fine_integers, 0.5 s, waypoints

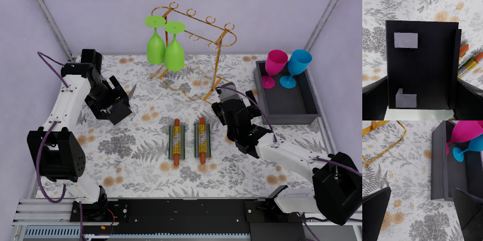R 342 -194 165, 93 -15 -34, 4 -86 51, 90. L 324 251 166, 25 -16 -96, 53 -80 27, 80. Camera -173 11 945, 50 1 -86, 1 -100 -1
34203,-19368,16512,22312,4623,15038,9006,32376,25099,16580,27715,8645,2791,8006

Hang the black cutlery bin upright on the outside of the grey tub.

29490,-14604,16274,19822,6533,15014,5056,30845,20293,18008,26076,11034,-604,5982
